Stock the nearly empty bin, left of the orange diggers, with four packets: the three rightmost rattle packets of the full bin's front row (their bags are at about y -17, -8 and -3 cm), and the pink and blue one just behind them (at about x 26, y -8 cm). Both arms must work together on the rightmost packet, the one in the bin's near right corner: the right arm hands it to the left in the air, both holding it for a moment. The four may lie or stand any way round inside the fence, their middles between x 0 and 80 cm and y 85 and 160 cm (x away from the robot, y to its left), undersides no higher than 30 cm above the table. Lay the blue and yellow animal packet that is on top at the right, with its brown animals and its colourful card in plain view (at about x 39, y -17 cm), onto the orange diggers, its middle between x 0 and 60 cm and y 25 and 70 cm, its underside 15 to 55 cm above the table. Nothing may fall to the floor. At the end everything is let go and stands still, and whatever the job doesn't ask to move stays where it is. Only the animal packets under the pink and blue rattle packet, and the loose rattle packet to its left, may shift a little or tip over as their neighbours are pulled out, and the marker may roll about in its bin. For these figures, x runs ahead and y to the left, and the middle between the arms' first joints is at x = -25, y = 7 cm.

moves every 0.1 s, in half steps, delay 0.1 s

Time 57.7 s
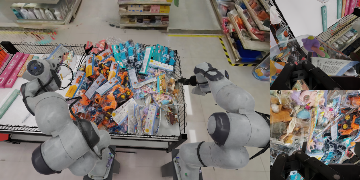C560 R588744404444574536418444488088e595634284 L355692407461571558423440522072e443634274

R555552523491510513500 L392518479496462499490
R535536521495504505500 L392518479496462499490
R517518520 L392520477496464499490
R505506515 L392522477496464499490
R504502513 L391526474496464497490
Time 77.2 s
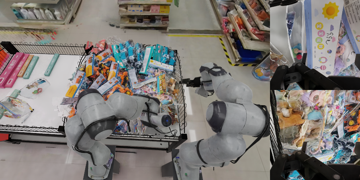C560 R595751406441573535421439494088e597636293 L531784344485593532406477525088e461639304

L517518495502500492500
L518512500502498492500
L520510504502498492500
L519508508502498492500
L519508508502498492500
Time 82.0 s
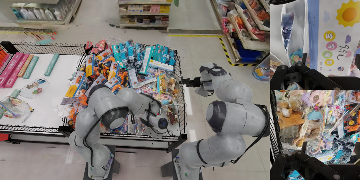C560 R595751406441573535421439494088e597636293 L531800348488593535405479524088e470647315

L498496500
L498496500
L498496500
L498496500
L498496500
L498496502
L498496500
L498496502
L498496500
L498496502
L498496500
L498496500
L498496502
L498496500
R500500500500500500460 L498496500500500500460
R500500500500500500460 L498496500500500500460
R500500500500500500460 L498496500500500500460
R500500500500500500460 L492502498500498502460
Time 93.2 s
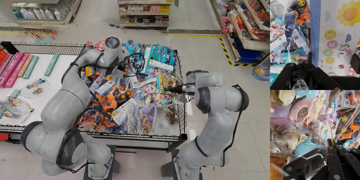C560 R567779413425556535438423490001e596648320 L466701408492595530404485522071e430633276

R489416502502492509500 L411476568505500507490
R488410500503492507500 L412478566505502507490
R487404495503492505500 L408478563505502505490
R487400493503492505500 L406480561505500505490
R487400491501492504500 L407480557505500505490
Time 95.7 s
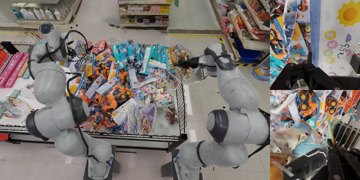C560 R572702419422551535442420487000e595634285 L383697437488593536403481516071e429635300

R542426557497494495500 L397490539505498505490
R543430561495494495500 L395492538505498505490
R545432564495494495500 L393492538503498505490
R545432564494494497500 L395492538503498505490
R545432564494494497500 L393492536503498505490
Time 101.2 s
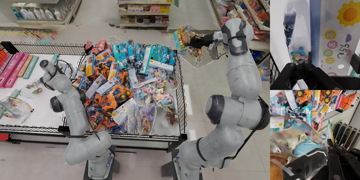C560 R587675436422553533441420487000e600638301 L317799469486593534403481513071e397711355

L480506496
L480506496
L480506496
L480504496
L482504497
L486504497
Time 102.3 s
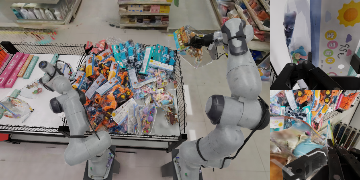C560 R586675436422553533441421487000e600638301 L314799469485592536402481510071e395714355

L502504498
L502504498
L502504498
L502504498498502500517
L502504498498502500517
L502504498498502500517
L502504498498502500514
L500496500
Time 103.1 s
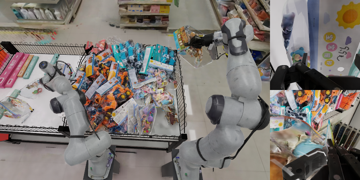C560 R586675436422553533441421487000e600638301 L314800469485592535402481510088e395714355

L500492500
L500492500
L502494500
L502494500
L500494500
L500496498
L498496498
hold
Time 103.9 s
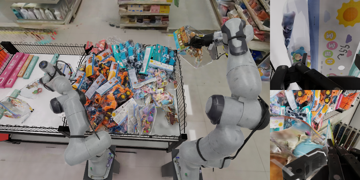C560 R586675436422553533441421487000e600638301 L314800469486593535402481511088e395714355

L505458483
L510416467
L513376454
L519350443499496496500
L523342437497496493500
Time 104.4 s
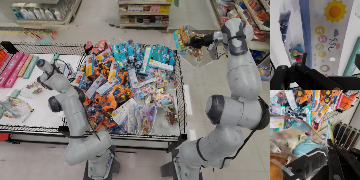C560 R586675436422553533441421487000e600638301 L312790468484592536403479511088e396706354

L525348434498496491500
L523356433496496489500
L521362435496496491500
L529366436496498491500
L536368440496498491500
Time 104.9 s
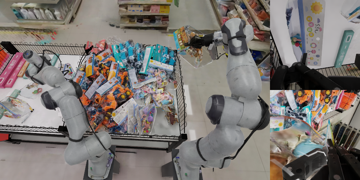C560 R586675436422553533441421487000e600638301 L310758459486592536402482509088e400681349

L563376439494498487500
L585384439495496485500
L603412443495496483500
L614436447495494483500e555396439
L618456450493494482500
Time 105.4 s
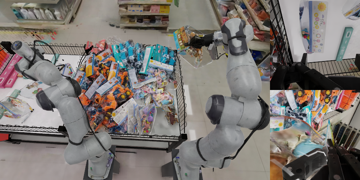C560 R586675436422553533441421487000e600638301 L318737454492593535401488509088e405667343

L621474455496494481500
L624482459496496481500
L624488459496496481500
L628492462495496483500
L630494462495496483500
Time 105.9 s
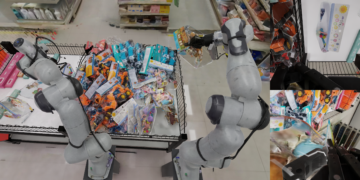C560 R586675436422553533441421487000e600638301 L335732450501594533400499508088e411657336

L630496462497496483500
L630498462497496483500
L628498462497496483500
L626496462497494483500
L625496464497494483500
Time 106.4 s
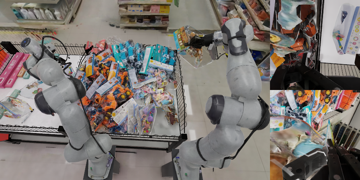C560 R586675436422553533441421487000e600638301 L356731447511594531401509507088e418649330

L627496464497496483500
L627496464499496484500
L627496464499496484500
L627496464499494484500
L627496466500494482500
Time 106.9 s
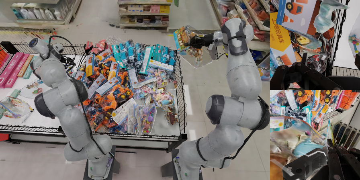C560 R587675436422553533441421487000e600638301 L373731444518594529402517506088e422645325

L627496468502494482500
L627494468502494482500
L624494469502494482500
L624494469502494482500
L624494469502494482500
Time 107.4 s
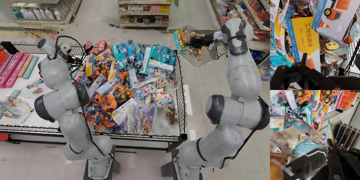C560 R586675436422553533441421487000e600638301 L391731442526593527404526504088e426641319

L624496469502494482500
L622496469502492482500
L622496469503492484500
L620496469503492484500
L620494469503492484500
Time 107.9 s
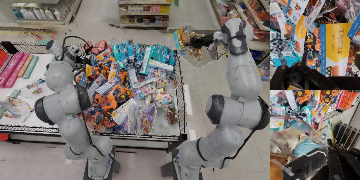C560 R586675436422553533441421487000e600639301 L413731439536590527407536503088e430639314

L619494466501492484500
L616494468501492484500
L616496468501492484500
L616496468501492484500
L615496466501492484500
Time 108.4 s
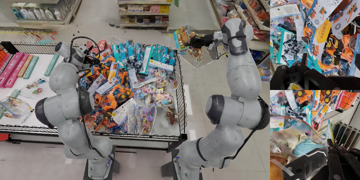C560 R586675436422553533441421487000e600639301 L432730437544586526411545501088e432637310

L615496466501492484500
L613496465501492484500
L611496465501492486500
L611498463501492486500
L610500460501490486500
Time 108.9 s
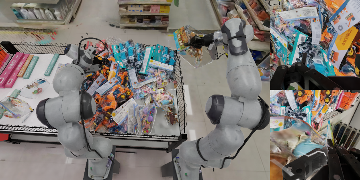C560 R586675436422553533441421487000e600639301 L449730435551582526415553501088e435636307

L608500460499490485500
L607504456499490485500
L603506453498490487500
L601508453498490487500
L600510448498490489500
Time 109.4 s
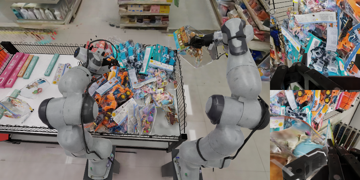C560 R586675436422553533441421487000e600639301 L470730432558577526421561498088e437635305

L598512446498490489500
L595514443498488489500
L594518439496488489500
L590522436496488491500
L586524435496488491500
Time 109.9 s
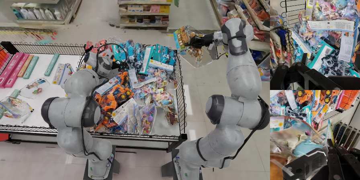C560 R586675436422553533441421487000e600639301 L488733427564573526426567495088e440635303

L583526433495488493500
L579528430495488493500
L575530429495488495500
L572534426495488495500
L568536424496488497500
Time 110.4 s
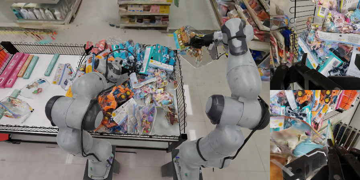C560 R586675436422553533441421487000e600639301 L504737420567570525430571491088e443635303

L566540423496488497500
L562544423496490499500
L558548422496490499500
L556550423496490501500
L553554425496490501500
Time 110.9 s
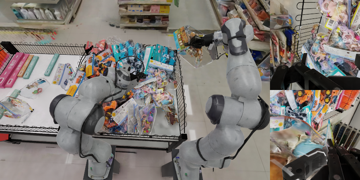C560 R586675436422553533441421487000e600639301 L519743410570567526435574485088e446635302

L555558427496490501500
L555562429495492503500
L555566429493492503500
L552568431493492503500
L552566433493490503500
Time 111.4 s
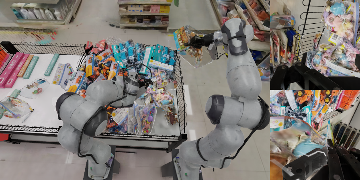C560 R586675436422553533441421487000e600639301 L534750397572564527439576479088e450636303

L549572436495488505500
L547576438495488507500
L543582439494488509500
L532594443492486511500
L519602447491486513500
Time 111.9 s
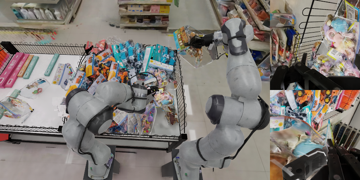C560 R586675436422553533441421487000e600639301 L544759389572563529442577474088e455638307

L510604451491486515500
L499586461493488515500
L490576466495490515500
L484568468495490515500
L482562468495492515500
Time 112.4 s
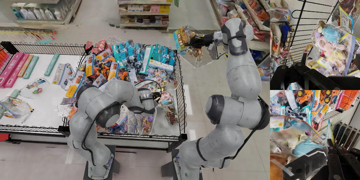C560 R586675436422553533441421487000e600639301 L548772384568565533443576468088e462643314

L480556466493492515500
L482550466493494515500
L480544468495494515500
L480542468495496513500
L480540466495496513500
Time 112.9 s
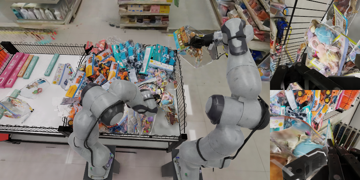C560 R586675436422553533441421487000e600639301 L548779383565567535443574465088e466645317

L480540466493496513500e527506487
L482538466493496513500e527506485
L484532466494498511500
L487524465492498509500
L486520469493496507500
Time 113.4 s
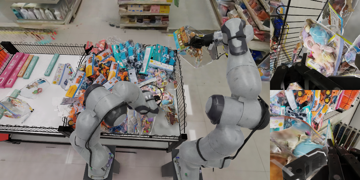C560 R586675436422553533441421487000e600639301 L548783382563569536441572464088e469647317

L483516472493496507500
L483516472493496507500
L483516470493498507500
L483516470495498507500
L487512475495498505500
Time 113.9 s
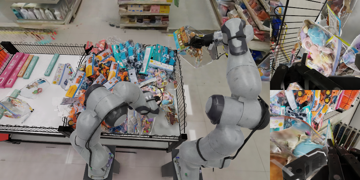C560 R586675436422553533441421487000e600639301 L548784381562571535440571463088e469647316

L489506484
L491500492
L494496501
L495494503
L500492502
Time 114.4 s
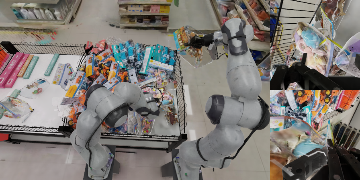C560 R586675436422553533441421487000e600639301 L546786378560573534439569461088e470647316

L500492500
L500492500
L500492500
L500492500
L500494500
L500494500
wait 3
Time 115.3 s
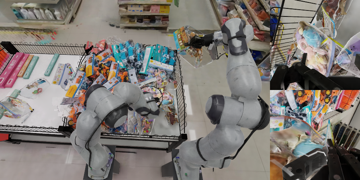C560 R586675436422553533441421487000e600639301 L546785379560572535439569461088e470647316

hold
hold
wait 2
L507518504500500500460
L515538507500500500460
L522552512500500500460
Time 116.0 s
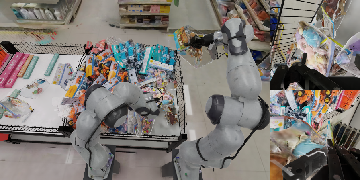C560 R586675436422553533441421487000e600639301 L546785378560572535439569461072e470647316

L529564516502500500460
L529562518502502502468e557542519
L532560523504502503476e562544514
L532554523504502503489
L533548519
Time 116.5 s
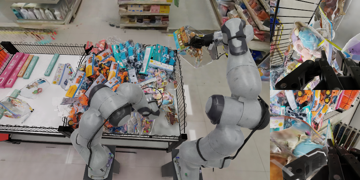C560 R586675436422553533441421487000e600639301 L548790379560572535440569460024e473650317

L529540518
L524538521
L522538523e547532501
L524538523e549534497
L525540519
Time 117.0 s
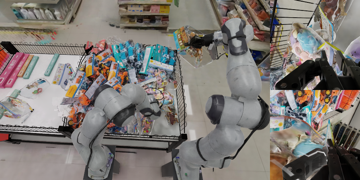C560 R586675436422553533441421487000e600639301 L550793381560572535440569460024e477652318

L526540513
L522534514
L517530516
L513526517
L511524514
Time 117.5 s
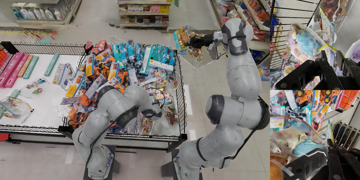C560 R586675436422553533441421487000e600639301 L552795381560572535440569460024e481654317

L512524513
L512524513
L512524511
L509520506
L506512503
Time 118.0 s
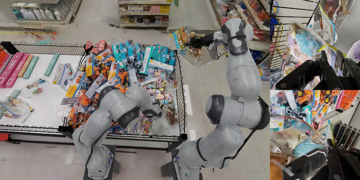C560 R586675436422553533441421487000e600639301 L553798383560572535439569461024e482656318

hold
L500496500
L498496500
L498496500
L498496500
L498496500
L498496500
L498496500
L498496500
L498496500
L498496500
L498496500
L498496500
L498496500
L498496500
L498496500
L498496500500500500476
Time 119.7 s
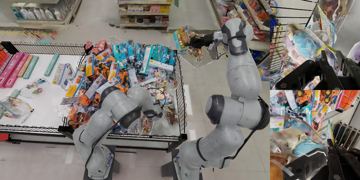C560 R586675436422553533441421487000e600639301 L554799383560572535439569462024e484657318

L498496500500500500476
L498496500500500500476
L494504497498500502489
L493508495498500502493
L493506493498500502493
